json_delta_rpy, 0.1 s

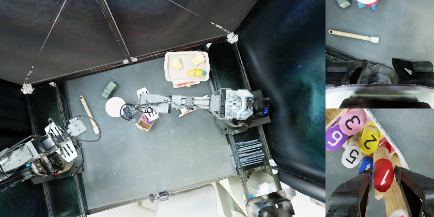R 148 -50 104, 1 0 -100, 99 16 1, 25. L 74 279 253, 4 -9 -100, -92 -39 0, 45. Camera 41 -83 1002, 9 -3 -100, -25 -97 0

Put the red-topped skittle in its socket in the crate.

{"right": {"position": {"x": 0.1, "y": 0.1, "z": 0.4}, "grip": 0.00}}
